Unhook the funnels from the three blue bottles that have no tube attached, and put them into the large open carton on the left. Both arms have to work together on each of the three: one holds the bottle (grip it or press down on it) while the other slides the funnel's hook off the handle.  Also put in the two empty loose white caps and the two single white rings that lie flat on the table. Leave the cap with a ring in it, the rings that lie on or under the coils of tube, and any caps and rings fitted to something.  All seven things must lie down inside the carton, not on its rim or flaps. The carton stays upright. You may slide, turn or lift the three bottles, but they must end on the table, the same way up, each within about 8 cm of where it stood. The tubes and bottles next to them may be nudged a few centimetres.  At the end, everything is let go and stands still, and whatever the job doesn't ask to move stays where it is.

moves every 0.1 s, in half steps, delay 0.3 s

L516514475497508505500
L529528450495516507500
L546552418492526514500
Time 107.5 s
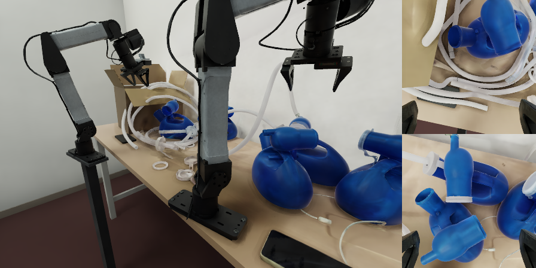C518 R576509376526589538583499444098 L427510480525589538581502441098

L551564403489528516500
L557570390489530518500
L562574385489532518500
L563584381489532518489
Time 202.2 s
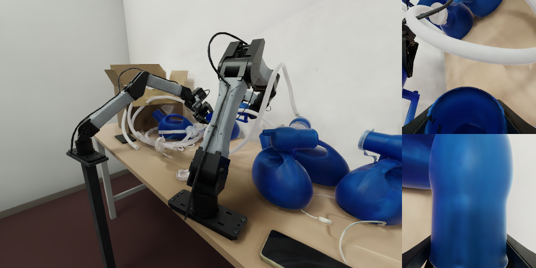C518 R566546474496561579558437551055 L518553472568538437432565466052

hold
L500498500502500500525
L500498500502500500525
L500498500502500500522
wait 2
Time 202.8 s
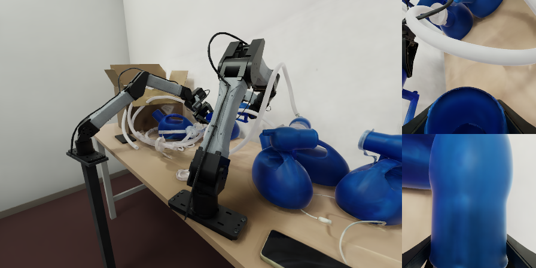C518 R566546474496561579558437551055 L517553472568537437432565466064

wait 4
L484494511500502500500
L465488521
L453480531498502502500
L446468540
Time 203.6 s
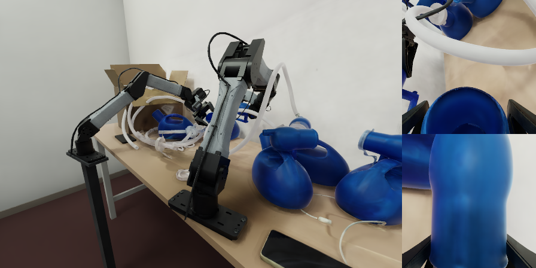C518 R566546474496561579558437551055 L517553472567538436432565466075

L443452545496500499500
L443442541
L457430541483488507500
L471420540472476515500
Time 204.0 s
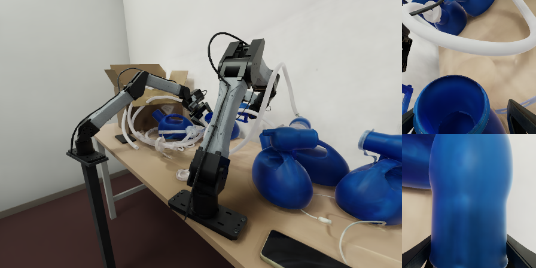C518 R566546474496561579558437551055 L511553477566540437430563467075

R498488511504504499490 L474414537462466525500
R498474521508508501490 L472400534456460528500
R499462529510512500490 L469398530453456531500
R497452537514514497490 L467408530451454533500
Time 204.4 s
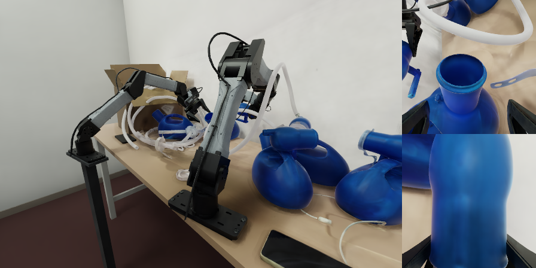C518 R566546474496561579558437551055 L506549483568540438429556458075

R492444542516516497490 L471420532453454533500
R488442545518518499490 L471432532453454533500
R482432548522520500490 L469438532453454533500
R477422551524522500490 L467440532453452533500
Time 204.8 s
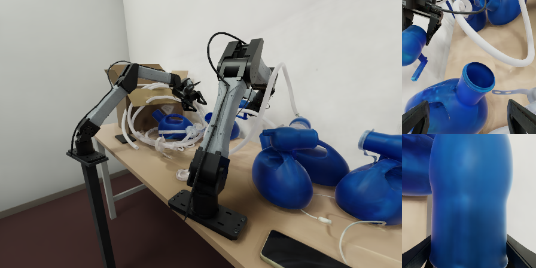C518 R565542477498558582561436547055 L501537487573538444433533434075

R465414551528522499490 L467438532455452531500
R453404551533524500490 L465440531457450530500
R439402544535524500490 L465442529457450530507
R429400535537524501490 L465444529456450528507
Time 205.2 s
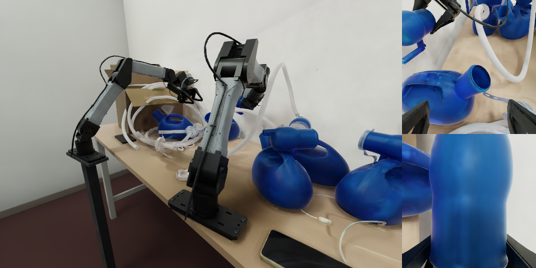C518 R560537484502553585565435539055 L496531490578540451445504417075

R422408520537522501490 L465446529458450528508
R421410515537522501490 L464450527456448528505
R420420507537522503490 L462452525456448526507
R419426503537522503490 L459456520456446526500
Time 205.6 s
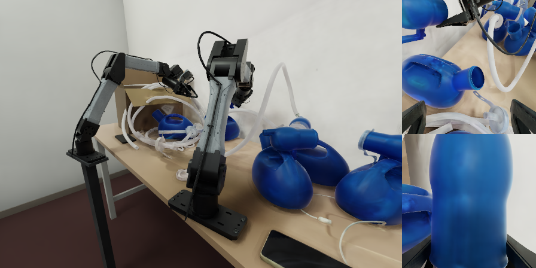C518 R548531492506544590569433528055 L491524493581543459466478409082

R418434495535522504490 L457458520456446526506
R417436491538522505490 L457458520456444526500
R421438488538522505490 L459460518456444526506
R422438486538522507490 L456464516456444526505
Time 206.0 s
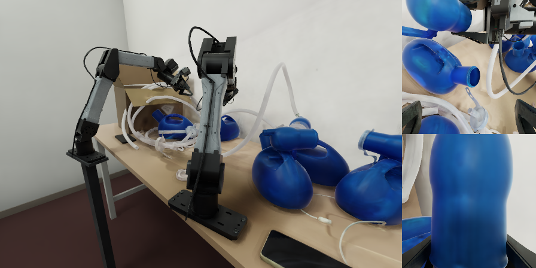C518 R531529495508536593572433519055 L487519495583547469492455411091

R426440483538522507490 L456466514458444524500
R429442481536522508490 L454468515458442524500
R438444481534522506490 L456466514459442522500
R442442482532520506490 L455468512459442522500
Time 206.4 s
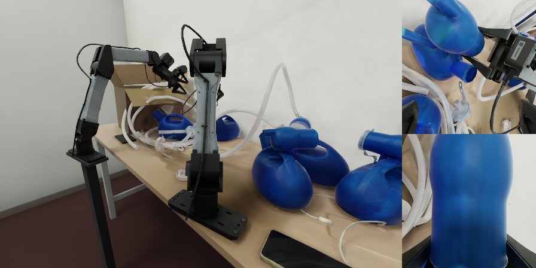C518 R512531495511528595575435511055 L481514496582553479523436427097

R452446482530518507490 L462472513463444521500
R458456483525518505490 L466472514467446518500
R467468484521516506490 L476468515474452513500
R473474487519514505490 L484466513481458510500
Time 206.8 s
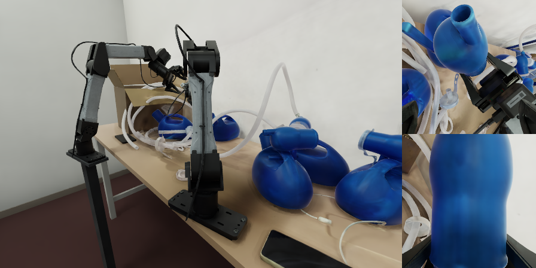C518 R499530494513521597576436504055 L476513496579559485545428447097

R479484488515514503490 L492464510489466504500
R486492488513512504490 L498466511494472501500
R490500492509510502490 L501468508500480498500
R494504491507508503490 L505466503504488497500
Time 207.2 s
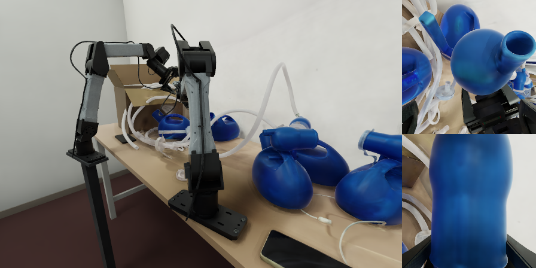C518 R491527493515515598577437498055 L473513497575566491561426471097

R501502492506508501490 L503464506507492495500
R504498491506508501490 L501464508509494494500
R506498491506508501490 L501468508509494494500
R506498491506508501490 L501470508509496494500
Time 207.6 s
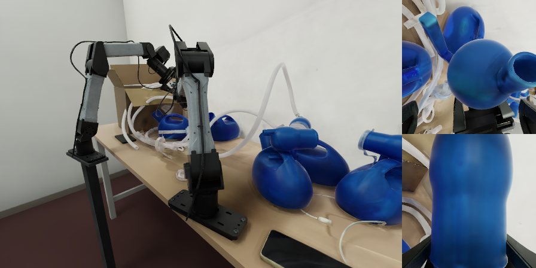C518 R488527493515513598578437496055 L473513497574567493565427479097

R506498491506508501490 L501470508509496494500
R506498491506508501490 L501472506509496494500
R505496493504506501490 L501478504507498495500
R506494497504504501490 L500484502506498497500
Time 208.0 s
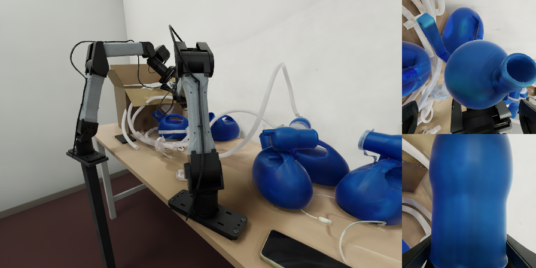C518 R488527493516513598578437496055 L473512497574567494565427480097

R504492497 L501490504
R502496498 L503496504
hold
hold
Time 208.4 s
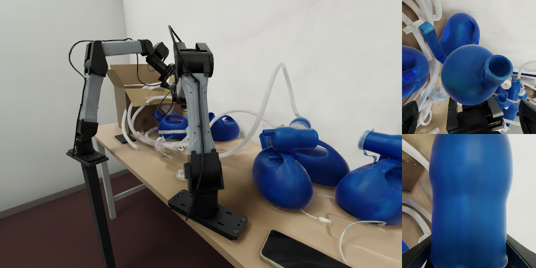C518 R488527492518511598578438492055 L473509498575566498564426478097

L500504500
L500504500
L500504500
L500504500
L500504500
L500504500
L500504500
L500504500
L500504500
L502504500
L500504500
L500504500
L500504500
L525516505500500498500
L549526511
L559536510
L559548511
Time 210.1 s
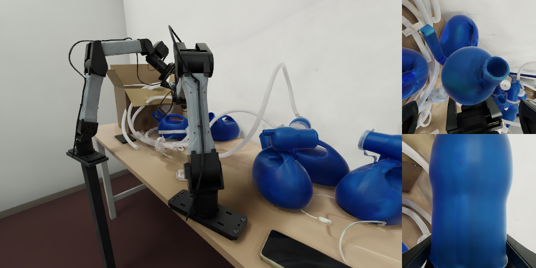C518 R488527492519511598578438492055 L474509498576565498564426478097

L543540512
L532532510
L522532508
L518536507
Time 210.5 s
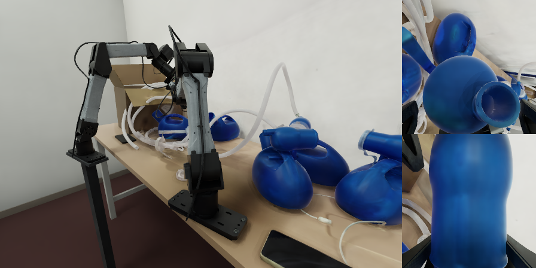C518 R488527492519511598578438492055 L481513498576565497563426477097

L513534506495498505500
L509530504495498505500
L507528505495498505460
L505522503497498505460
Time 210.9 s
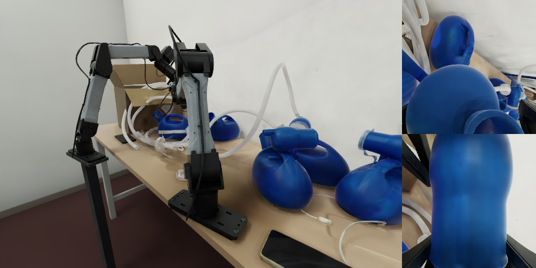C518 R488527492519511598578438492055 L485514498577564498562425476097

L505518503497500505460
R496502501 L506514501498502502460
R496504501 L506514501498502502460
R496502501 L506512501498500500460
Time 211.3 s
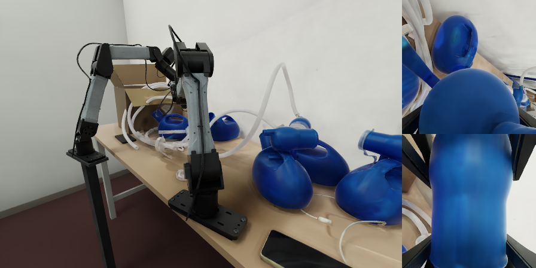C518 R489526492520510597578438490055 L485516498576565498563426478068

R496500501 L506512501
R496498503 L506510501
R496498503 L504510499
R496498503 L504508501
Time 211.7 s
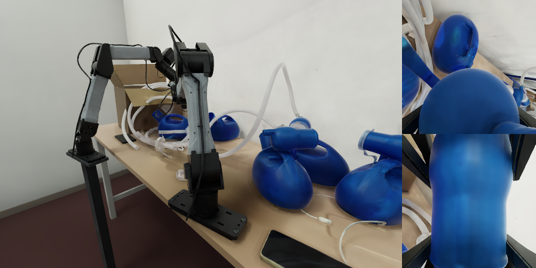C518 R489527492520511597578438491055 L485517498575566498564426478068

R496496503 L504506499
R494496501 L504506499
R494494501 L502506500
R494494501 L502504500
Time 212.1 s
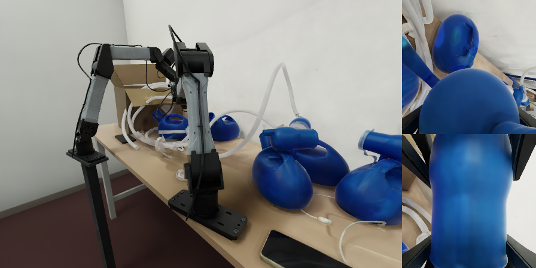C518 R489527492520512597578438491055 L485517498576565497564426479068

R492492501
R492492501
R492492501
R492492501502498500525
